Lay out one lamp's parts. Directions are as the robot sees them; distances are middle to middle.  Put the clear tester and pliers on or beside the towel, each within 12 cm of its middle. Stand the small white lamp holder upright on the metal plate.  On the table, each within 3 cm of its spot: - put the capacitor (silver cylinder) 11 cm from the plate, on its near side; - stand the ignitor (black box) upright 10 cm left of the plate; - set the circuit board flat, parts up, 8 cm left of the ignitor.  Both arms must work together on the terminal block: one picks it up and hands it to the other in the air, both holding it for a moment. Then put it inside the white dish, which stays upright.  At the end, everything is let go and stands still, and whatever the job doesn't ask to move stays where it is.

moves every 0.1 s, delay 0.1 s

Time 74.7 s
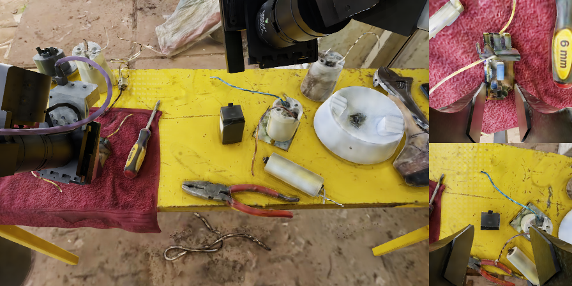C557 R517575337483570569597502523071 L444616311515582555597499475038

R538486498500468499500 L500502500499499500464
R535486498501466500500 L500502500499499500464
R523487494501471501500 L500502499499499500466
R520487496502470501500 L500502497
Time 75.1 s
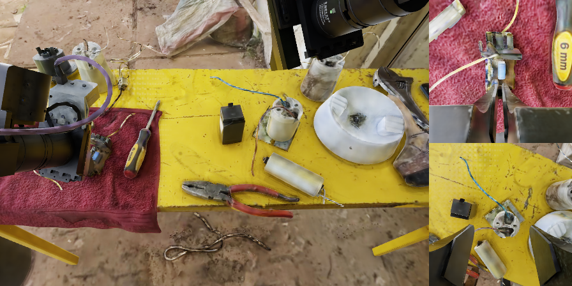C557 R532575340472573562591500541071 L444616311515582556597499476006

R520488500502469502500 L500502497498500500495
R523489500502467502500 L501487499499500500495
R526490502503467503500 L501472501501500500495
R523499501502472503500 L505463502
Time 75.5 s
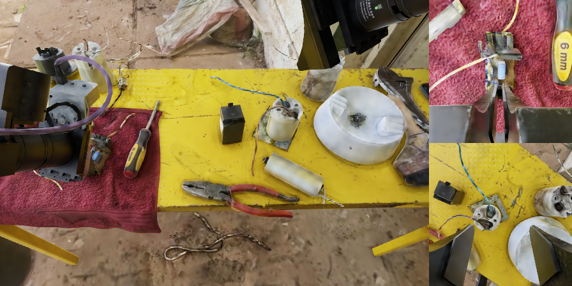C557 R544575342458573553578500562071 L444616311515582555597499476006

R523508498501478503500 L509455504
R525513497500484503500 L511453505
R516509495500487503500 L507466501
R513510496500490503500 L516478502499499501495
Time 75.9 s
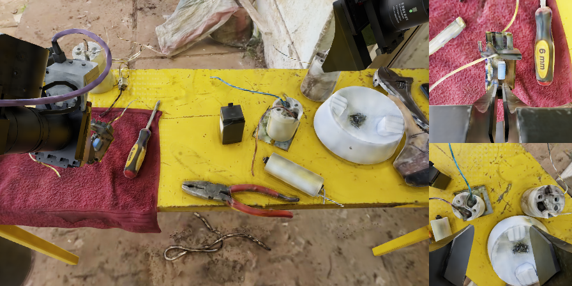C557 R554578345450573547569500572071 L447606313516581556597499474006

R510510499501491503500 L527487504497499502495
R514511502502493503500 L538488510497500501495
R513509504502495503500 L540491515498500501495
R508505504503495503500 L537492515
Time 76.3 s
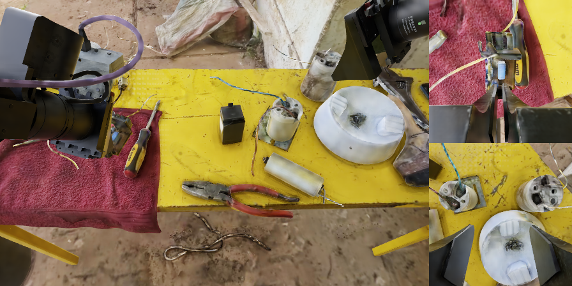C557 R559583345449574545567501574071 L457604315517583553596499471006

R504501504504495503500 L537492515501498501495
R501498503504495503500 L526491512
R500497502503495503500 L526491513501498501495
R498495501503495503500 L529490516
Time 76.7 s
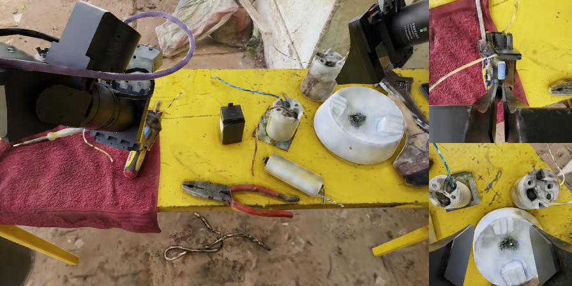C557 R561586346449574545566500575071 L469604318518584552595499469006

R498495500502495503500 L538490519502499500495
R498494500502496504500 L529491513
R498494500502496504500 L526497513502499500495
R498494500502496504500 L525501516503498499495
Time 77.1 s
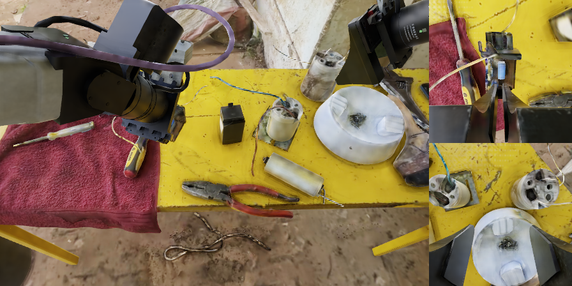C557 R562586347449574545566500575071 L480604323519583552595499468006

R497494500502496504500 L528503518504499499495
R497494500502496503500 L520508514504499499495
R497494500502496503500 L511507511504498499495
R498494500502496503500 L505506510504498499495
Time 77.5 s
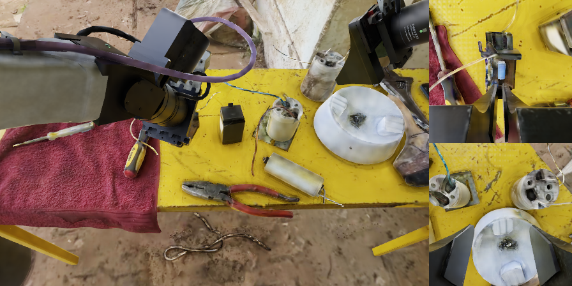C557 R562586347449574545566500575071 L486609324518584551594499467006

R498494500502496503500 L502507507503498499495
R498494500502496503500 L500510504
R498494500502496503500 L498509503
R497494500502496503500 L499508504
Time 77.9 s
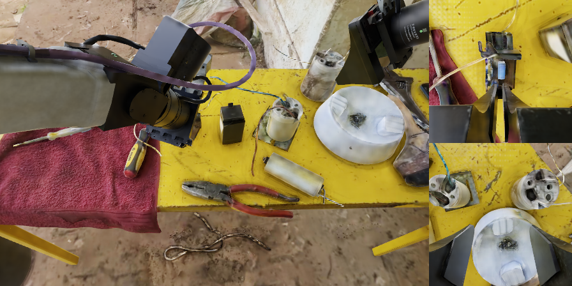C557 R562586347449573545566500575071 L487612325519583552595499468006

R498494500502497503500 L500507505
R498495500501498503500 L500508506
R499495500501498502500 L500507505
R499496500 L500505505502500500495
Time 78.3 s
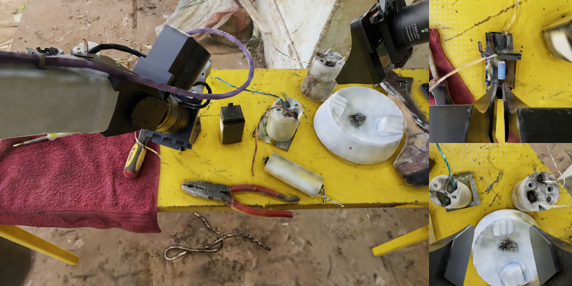C557 R561586347447572544564500576071 L487614325519583552595499468006

R499496500 L499504506
R499496500 L499502506
R499496500 L499502505
R499496500 L499501504
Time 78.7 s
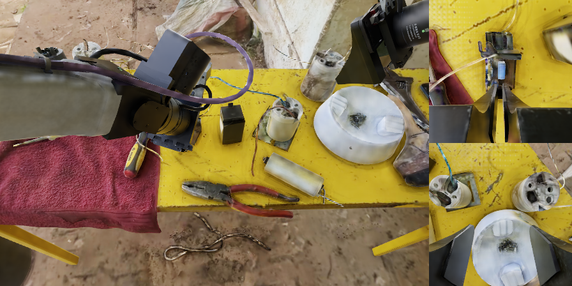C557 R561586347447572544564500577071 L487616325519583553595499468006

R499496500 L499501504
R499497500 L499501503
R500497500 L499501503
R500497500 L499501502
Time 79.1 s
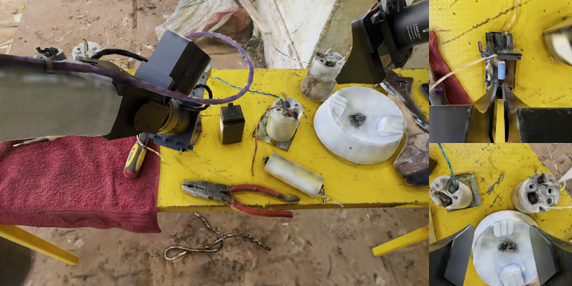C557 R561585347446571544563500577071 L487616325519583553595499468006

R500497500 L498501502
R500497500 L498501502
R500497500 L498500502
R500497500 L499500503
R500497500 L499500503
R500498500 L499500503
L499500503
L499500502
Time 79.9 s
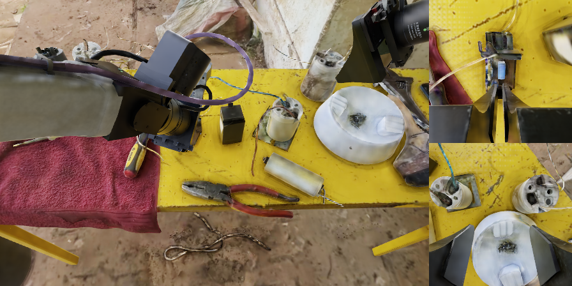C557 R561585347445571544563500578071 L487616325519583553595499468006

L499499502
L499499502
L499499502
L499499502
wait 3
L500499501501500501540
L500499501501500501540
L500499501501500501540
L499500501500500500516
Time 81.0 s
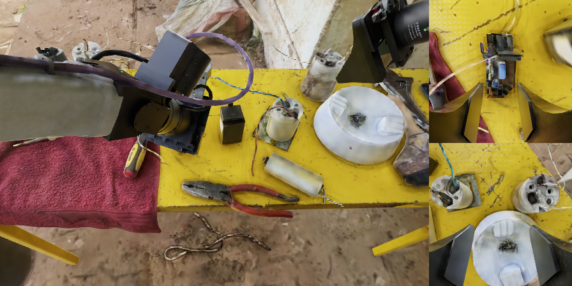C557 R561585347445571544563500578071 L487616326519582553595499468045

L499500500500500500512
L499500500499500500505
hold
hold
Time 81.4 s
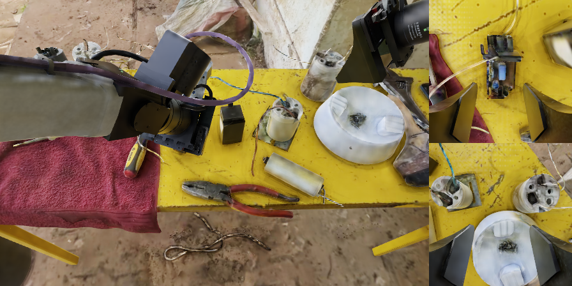C557 R561585347445571544563500578071 L487616326519582554595499467060

hold
L499489496499500501500
L499477494499501502500
L498460494
L497444496
L501439489500505499500
L505441481498509499500
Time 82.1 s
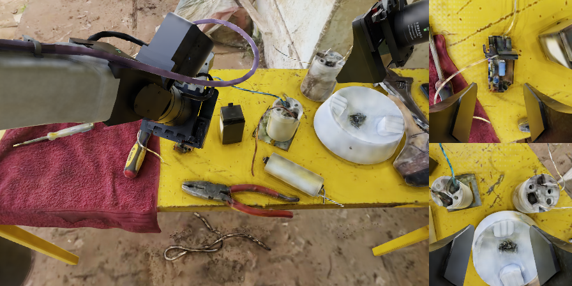C557 R561585347445571544563500578071 L487608327518583553594500467060

L503459477496516500500
L503475476494522502500
L504486474493526502500
L507486475493528502500
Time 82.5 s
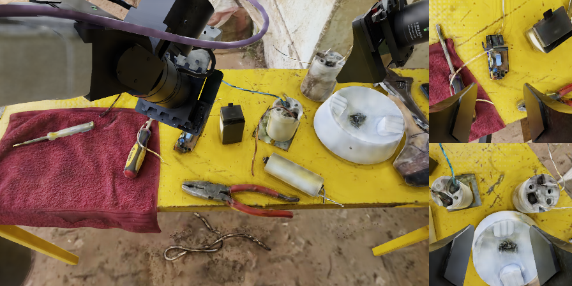C557 R561585347445571544563500578071 L488599324523583550590502456060

L511489476492529501500
L513494476491530501500
L515497472491531501500
L515501469490532502500
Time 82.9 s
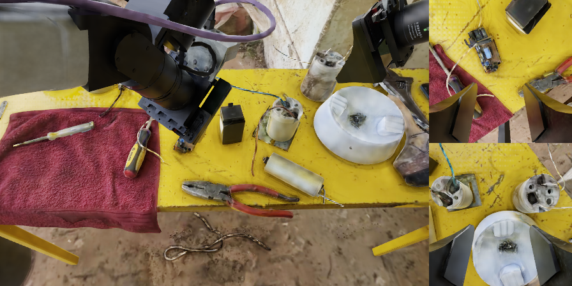C557 R561585347445571544563500578071 L490597321531586541578502437060

L515501468490531502500
L516499468490531501500
L515497469490531501500
L513497469490531501500
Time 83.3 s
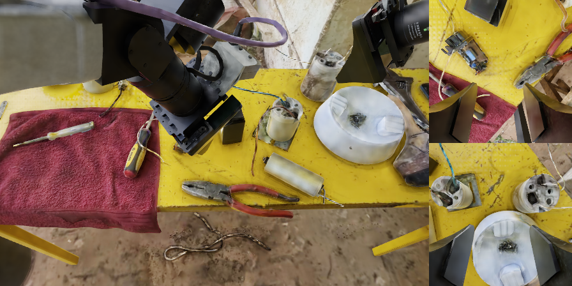C557 R561585347445571544563500578071 L494598316538589526556501417060

L512498468490531501500
L511498466489531502500
L511498465489531502500
L511497466489531502500
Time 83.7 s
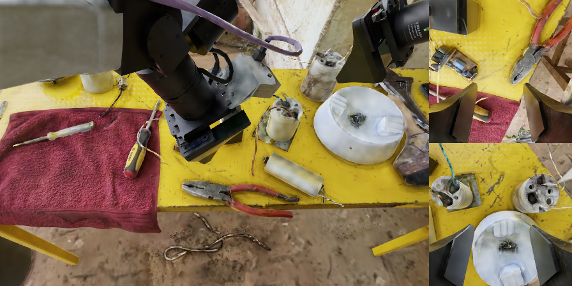C557 R561585347445571544563500578071 L497598312540591513535499406060

L509497465488530502500
L507497465488530502500
L505498468488529502500
L503498470488529502500
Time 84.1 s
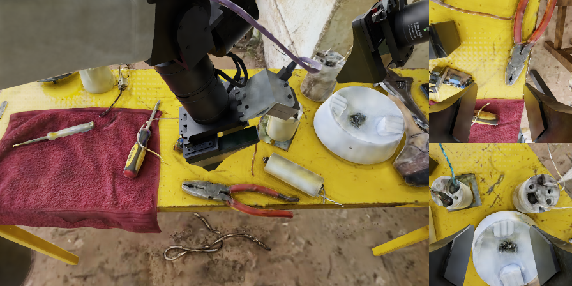C557 R561585347445571544563500578071 L502598308539592498505496400060

L502502472489523502500
L501506473490517501500
L501507473491512501500
L502507475491508501500
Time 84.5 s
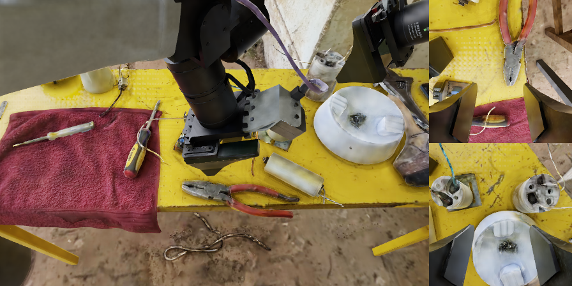C557 R561585347445571544563500578071 L503599306536593489485494401060

L500507476491506501500
L499509478491504501500
L498511480492502501500
L499512482492502500500
